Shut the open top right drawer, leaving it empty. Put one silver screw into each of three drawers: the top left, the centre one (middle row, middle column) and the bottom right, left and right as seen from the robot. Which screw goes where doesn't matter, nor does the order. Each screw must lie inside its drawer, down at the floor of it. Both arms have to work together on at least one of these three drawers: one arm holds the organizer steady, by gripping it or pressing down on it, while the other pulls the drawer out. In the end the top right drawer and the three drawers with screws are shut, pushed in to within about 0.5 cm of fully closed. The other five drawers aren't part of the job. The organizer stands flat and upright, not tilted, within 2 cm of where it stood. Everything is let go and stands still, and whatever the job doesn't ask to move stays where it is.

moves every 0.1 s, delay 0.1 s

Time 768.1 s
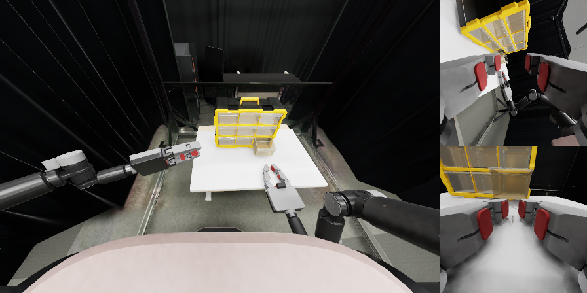C548 R578666355489509599599500511027e598604282 L477615346588509546521405478061e346583259 E500548

hold
hold
hold
hold
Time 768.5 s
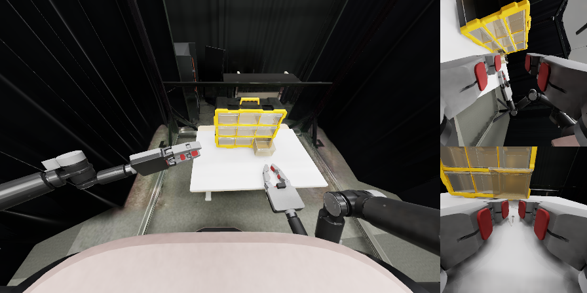C548 R578666355489509599599500511026e598604282 L477615346588509546521405478061e346583259 E500548

hold
hold
hold
hold
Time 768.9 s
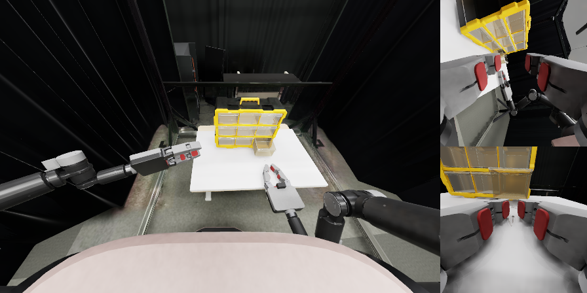C548 R578666355489509599599500511026e598604282 L477615346588509546521405478061e346583259 E500548

hold
hold
hold
hold
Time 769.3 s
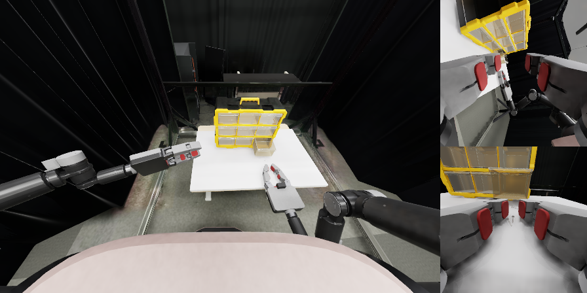C548 R578666355489509599599500511027e598604282 L477615346588509546521405478061e346583259 E500548

hold
hold
hold
hold
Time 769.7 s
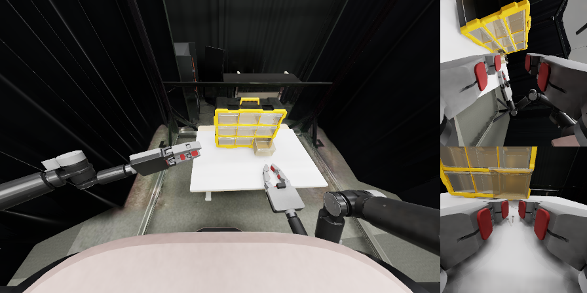C548 R578666355489509599599500511026e598604282 L477615346588509546521405478061e346583259 E500548

hold
hold
hold
hold
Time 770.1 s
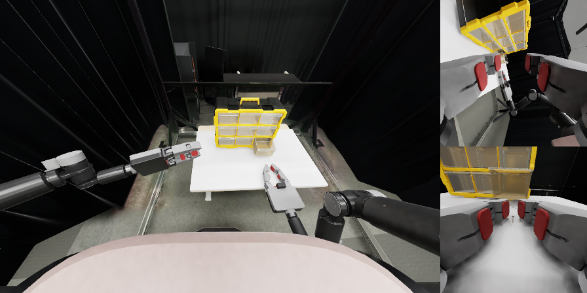C548 R578666355489509599599500511026e598604282 L477615346588509546521405478061e346583259 E500548

hold
hold
hold
hold
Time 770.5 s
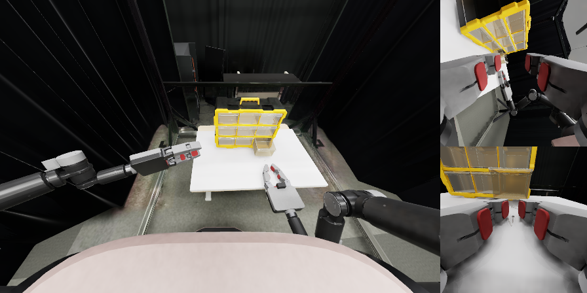C548 R578666355489509599599500511027e598604282 L477615346588509546521405478061e346583259 E500548

hold
hold
hold
R499500499
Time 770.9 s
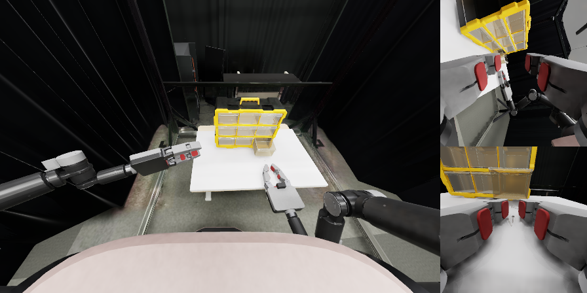C548 R578666355489509599599500511026e598604282 L477615346588509546521405478061e346583259 E500548

R498500498
hold
R499501499
R498501499
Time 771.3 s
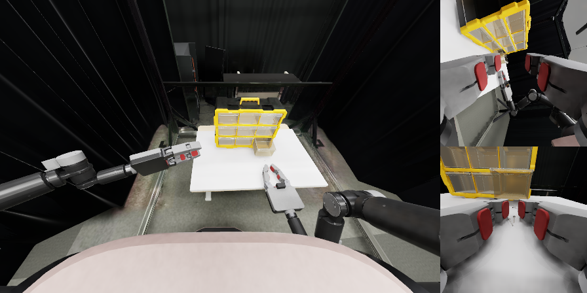C548 R578666355489509599599501511025e598605282 L477615346588509546521405478061e346583259 E500548

hold
R500502500
R500503500
R500502500
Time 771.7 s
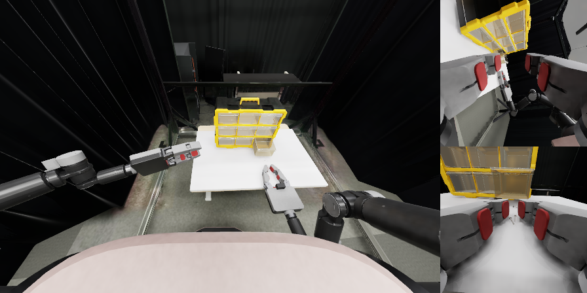C548 R577667354489509599599501511027e598605281 L477615346588509546521405478061e346583259 E500548

R500502500
R501503500
R501502500
R501501500
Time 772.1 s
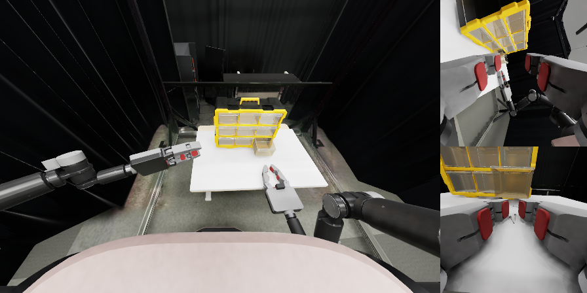C548 R577667354489508599599501511027e598605281 L477615346589509546521405478061e346583259 E500548

R502501500
R502501500
R502502500
R501503500
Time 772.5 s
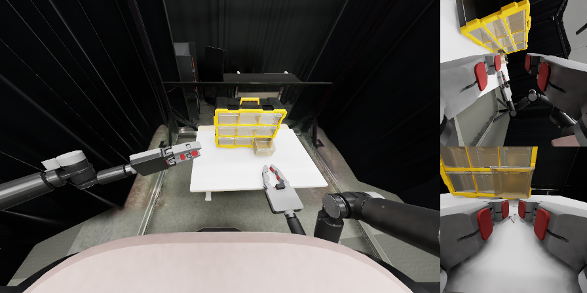C548 R577667355489508599599502511026e598606281 L477615346588509546521405478061e346583259 E500548

R501502500
hold
hold
hold
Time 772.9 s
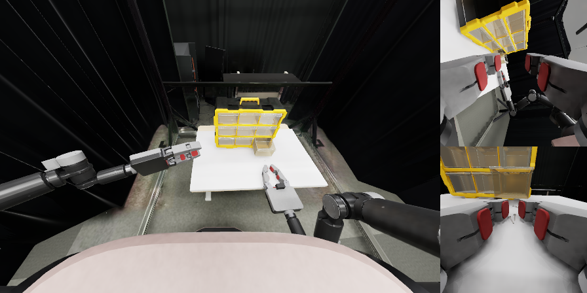C548 R577667355489508599599502511027e598606281 L477615346588509546521405478061e346583259 E500548

R501500499
R501499499
R501499499
R502500499
R502500499
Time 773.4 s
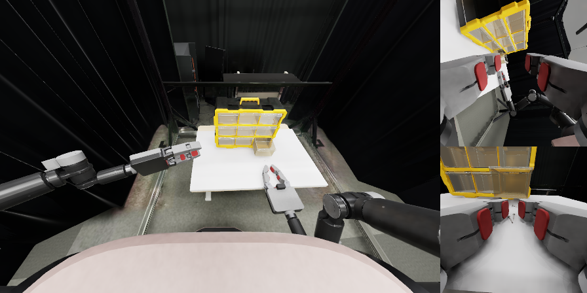C548 R578667354489508599599502511026e598606281 L477615346588509546521405478061e346583259 E500548

R501501500
hold
R501502500
R501503500
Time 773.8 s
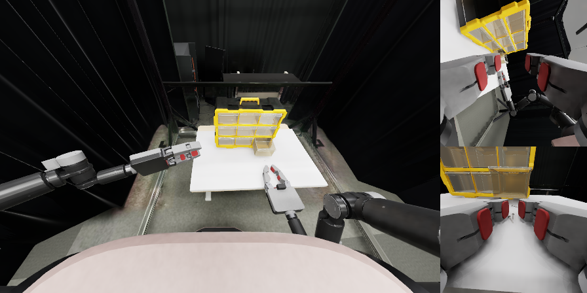C548 R578667354489508599599502511026e598606281 L477615346589509546521405478061e346583259 E500548

hold
hold
hold
hold
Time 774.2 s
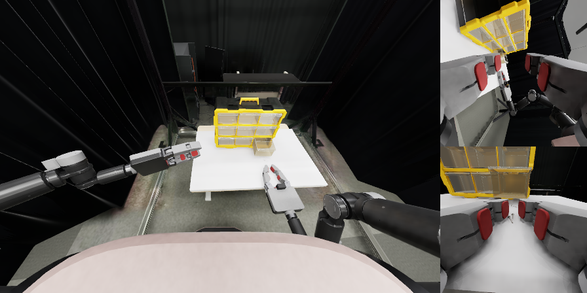C548 R578667354489508599599502511026e598606281 L477615346588509546521405478061e346583259 E500548

R500500500500500499494
R500500500500500499494
hold
hold
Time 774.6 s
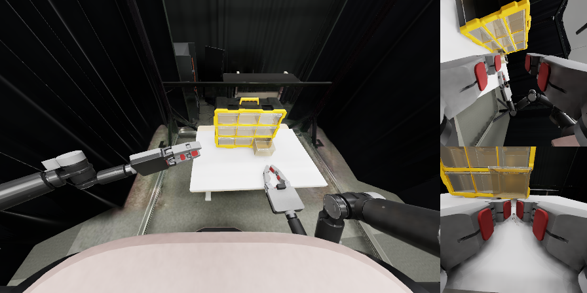C548 R578667354489508599599501511019e598606281 L477615346588509546521405478061e346583259 E500548

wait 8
R500501500500500500493
R500501500500500500493
hold
hold
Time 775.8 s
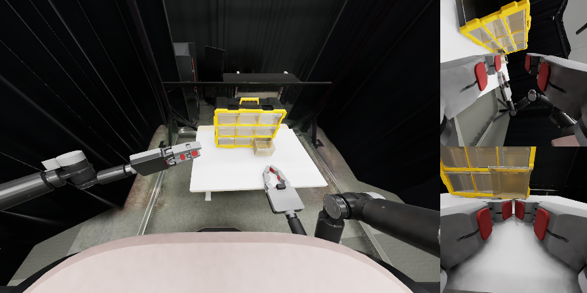C548 R578667355489508599599501511011e598606281 L477615346588509546521405478061e346583259 E500548

hold
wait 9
R500500500500500500510
R500500500500500500510
hold
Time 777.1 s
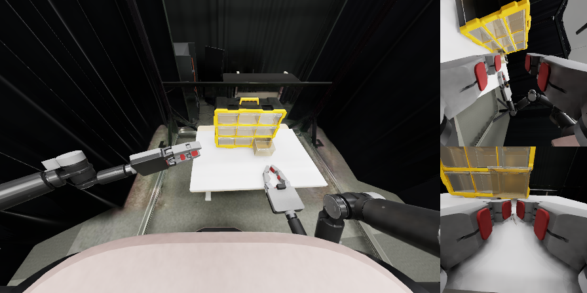C548 R579667354489508599599501511018e598606281 L477615346589509546521405478061e346583259 E500548

hold
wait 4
R500499500
R500497500
R500497500500498500500
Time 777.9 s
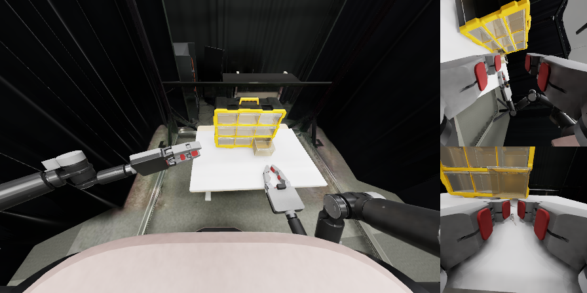C548 R579667354489508599599501511021e599606281 L477615346588509546521405478061e346583259 E500548

R500498501500496500500
R500499501500495500500
R500500501500495500500
R500500501500495500500
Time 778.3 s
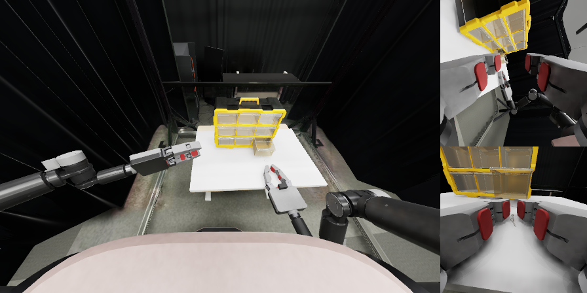C548 R579667354483509598598500517021e601604282 L477615346589509546521405478061e346583259 E500548

R500500501500496500500
hold
R500502500
R500502500
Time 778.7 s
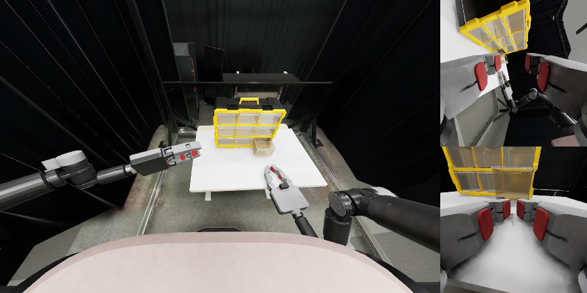C548 R579667354479509597598500521021e602604282 L477615346588509546521405478061e346583259 E500548

R500502500
R499502501
R499502500
R500502500
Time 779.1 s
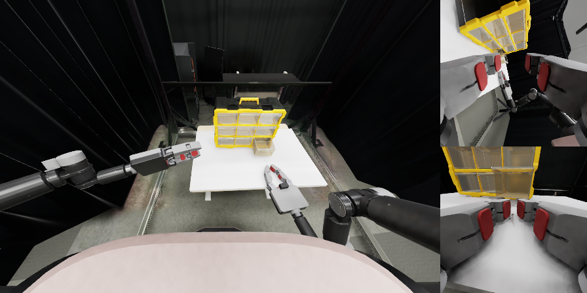C548 R578667355479508597598501521021e602604282 L477615346589509546521405478061e346583259 E500548

hold
hold
hold
R500499500
R500497500
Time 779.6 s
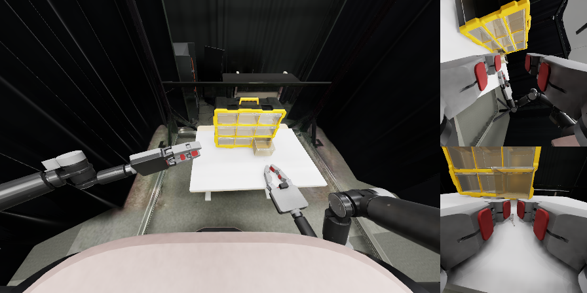C548 R578667355479508597598501521021e602604282 L477615346588509546521405478061e346583259 E500548

R499498500
R498499500
R498501500
hold
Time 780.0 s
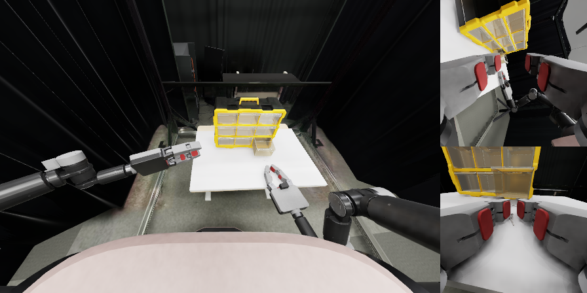C548 R579667354479509597598501521021e602604282 L477615346588509546521405478061e346583259 E500548

R500502501
R500503501
hold
hold
hold
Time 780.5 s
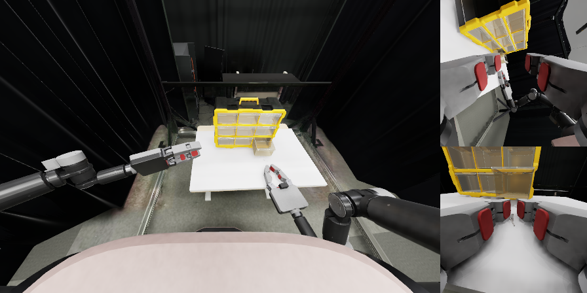C548 R578667355479508597598501521021e602604282 L477615346588509546521405478061e346583259 E500548

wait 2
R500498500
R500495500
R499497500
R498499500
R499501500
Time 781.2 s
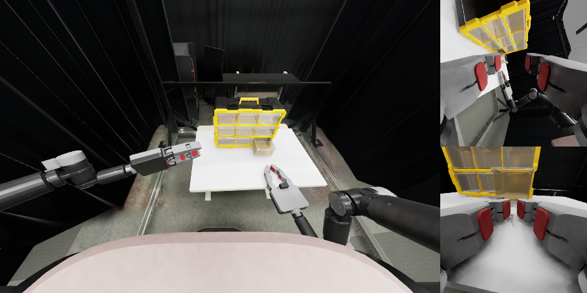C548 R578667355479509597598501521021e602604282 L477615346588509546521405478061e346583259 E500548

R499502500
R499502500
R499502500
R499502501
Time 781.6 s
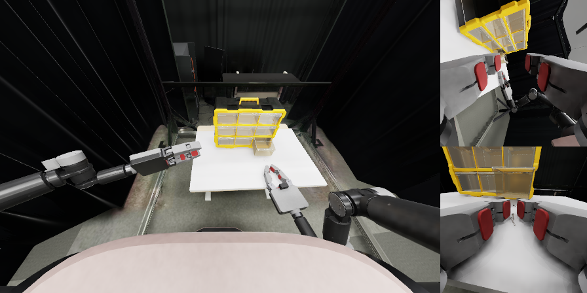C548 R578667354479509597598501521021e602604282 L477615346588509546521405478061e346583259 E500548

R500503501
hold
hold
hold
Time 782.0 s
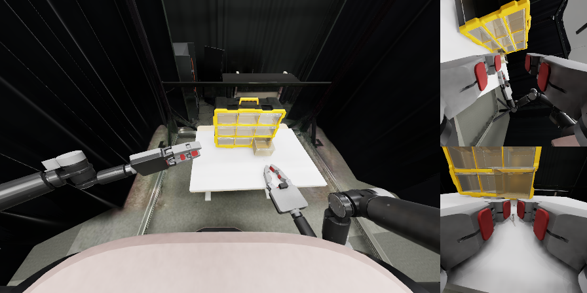C548 R578667355479508597598501521021e602605282 L477615346589509546521405478061e346583259 E500548

hold
hold
hold
R500500500500500500491
R500500500500499500491
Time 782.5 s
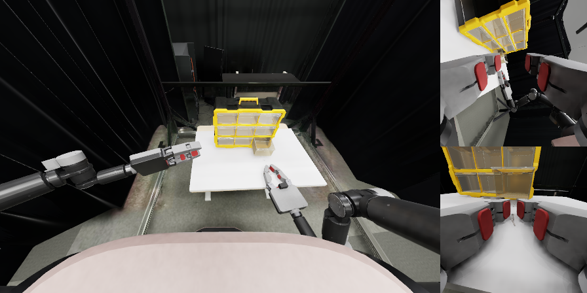C548 R578667355479508597598501521017e602605282 L477615346588509546521405478061e346583259 E500548

hold
hold
hold
hold
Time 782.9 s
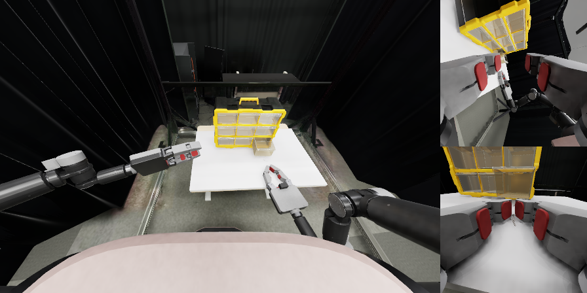C548 R578667355478508597598501522012e602605282 L477615346588509546521405478061e346583259 E500548

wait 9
R499499500
hold
hold
R500499500
hold
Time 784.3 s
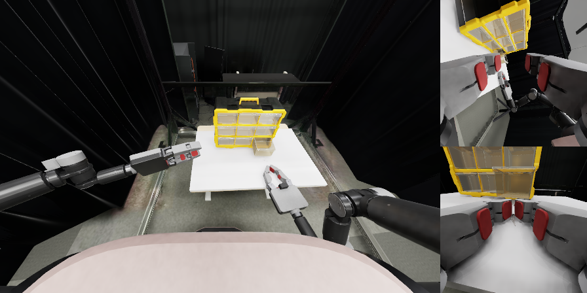C548 R578667355478508597598501522012e602604282 L477615346588509546521405478061e346583259 E500548

hold
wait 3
R500498500
R500495500
R499495501
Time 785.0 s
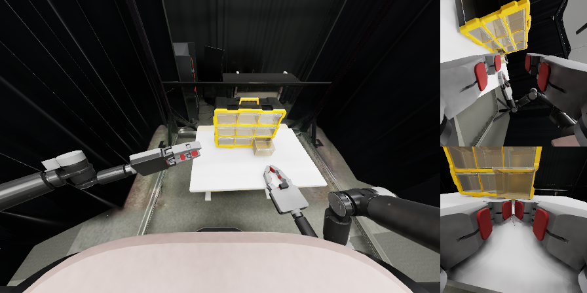C548 R578667354478509597598501521012e602604283 L477615346588509546521405478061e346583259 E500548

R499497502499501500500
R499498504496501499500
R499498506494501499500
R498497508492501499500
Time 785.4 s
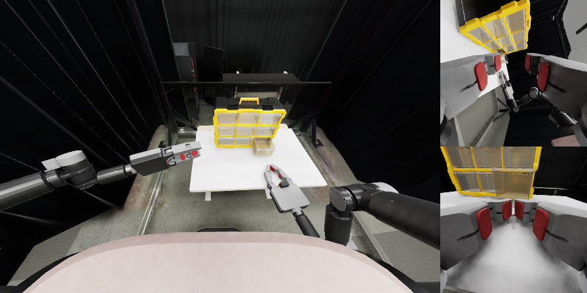C548 R578665355480513597598501520012e602599286 L477615346588509546521405478061e346583259 E500548

R498496510490501499500
R498496510489501499500
R498497510490502499500
R498498507494501500500
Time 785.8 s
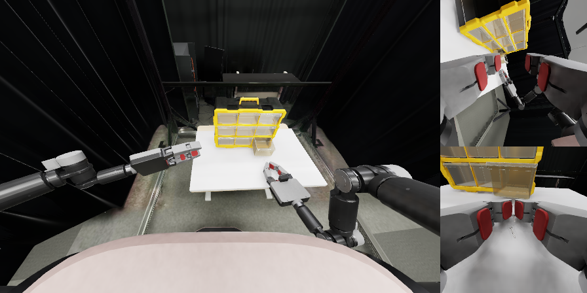C548 R578665359482528594598502518012e602586294 L477615346588509546521405478061e346583259 E500548

R498498506494501500500
R499500506491501499500
R498497506493501499500
R498497506493501499500
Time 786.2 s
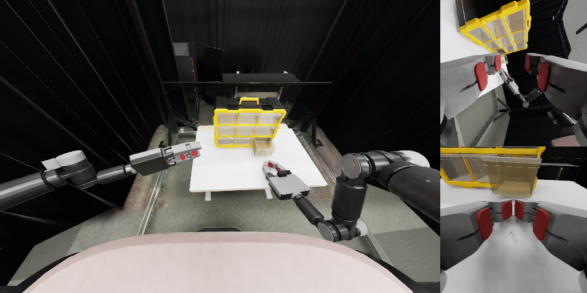C548 R577665361484539591599503516012e602573299 L477615346588509546521405478061e346583259 E500548

R498500505491501499500
R499497506494501500500
R499497505494501500500
R499499504491502499500
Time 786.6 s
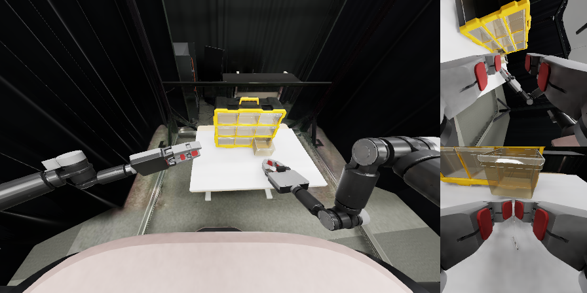C548 R576665362486549586599503514012e602561301 L477615346588509546521405478061e346583259 E500548

R498497504494501499500
R498497504494501499500
R499500503491501499500
R498497504491502500500
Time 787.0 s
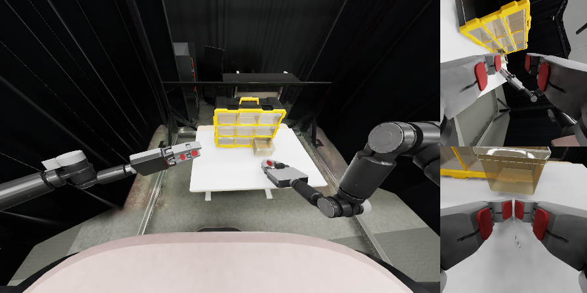C548 R576665363488560579599503512012e603548300 L477615346588509546521405478061e346583259 E500548

R499498503491502499500
R498498502491501499500
R498497502491501499500
R499497502490502499500
